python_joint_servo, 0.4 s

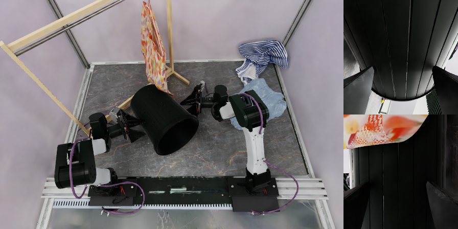R joints 18 132 59 67 -69 91, 355 -13 103, 6 100 -3, -11 -2 -99, 81. L joints 10 78 15 34 69 -69, 240 174 128, 47 -87 -18, 20 -9 98, 83. Camera -178 7 963, 50 4 -87, 0 -100 -4
right.servo_j([0.308, 2.304, 1.033, 1.168, -1.206, 1.596])
right.gripper.move(0.081)
left.servo_j([0.173, 1.369, 0.260, 0.590, 1.206, -1.212])
left.gripper.move(0.083)

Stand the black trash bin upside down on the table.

right.servo_j([0.348, 2.283, 1.028, 1.176, -1.273, 1.609])
right.gripper.move(0.070)
left.servo_j([0.150, 1.346, 0.283, 0.583, 1.164, -1.223])
left.gripper.move(0.070)
